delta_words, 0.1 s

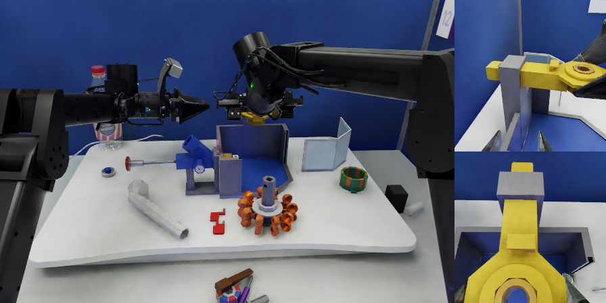R 64 302 727, -5 61 79, 100 1 6, 64. L -56 299 771, 96 8 26, 26 -1 -96, 28. Camera 465, 0 48 88, 100 0 0

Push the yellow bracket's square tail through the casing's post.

R right 0 tipaway 0 close 40 L tipaway 0 open 1
